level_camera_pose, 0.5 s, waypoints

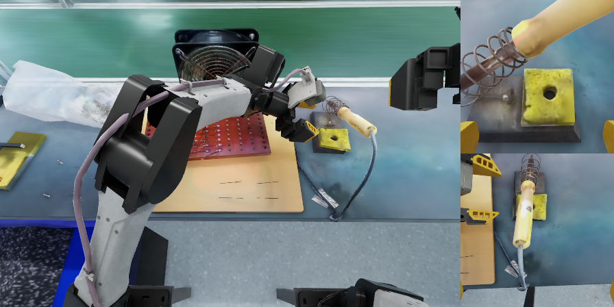R 281 242 222, 3 87 49, 100 -1 -5, 94. L 198 463 355, 91 41 -8, -9 -1 -100, 79. Camera 553, -1 88 48, 100 1 0
R570560305503587549600499495094 L549616339591541492491499400079

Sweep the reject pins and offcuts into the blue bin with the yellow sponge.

L562626336590542492492498400078
